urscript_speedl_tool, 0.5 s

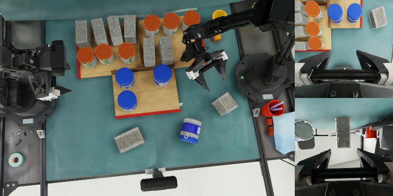R 245 827 237, 49 38 -78, 85 1 53, 66. L -258 684 211, 40 92 4, 10 -1 -99, 66. Camera 930, -1 98 21, 100 1 0

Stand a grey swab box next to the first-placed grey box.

speedl(in_tool([-0.005, -0.002, 0.081, 0.00, 0.02, -0.01]), a=5) # right
rq_move(0) # right
speedl(in_tool([0.000, 0.000, 0.000, 0.00, 0.00, 0.00]), a=5) # left
rq_move(0) # left
